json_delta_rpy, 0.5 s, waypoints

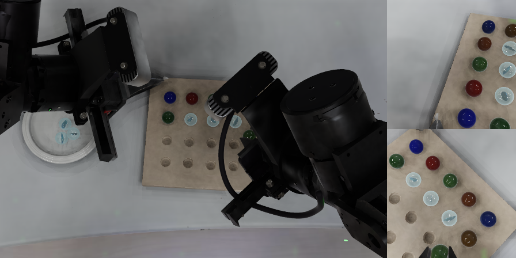R 354 -55 40, 46 41 -78, 67 -74 0, 13. L 431 51 17, 21 -82 -53, -97 -24 -2, 0. Camera 162 6 691, 30 0 -95, -3 -100 -1

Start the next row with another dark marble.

{"right": {"position": {"x": 6.3, "y": 87.1, "z": -15.1}, "rotation": {"roll": 10.8, "pitch": -11.8, "yaw": -0.4}, "grip": 0.09}, "left": {"position": {"x": -1.1, "y": 0.9, "z": -2.8}, "rotation": {"roll": 0.7, "pitch": 0.8, "yaw": 0.3}}}
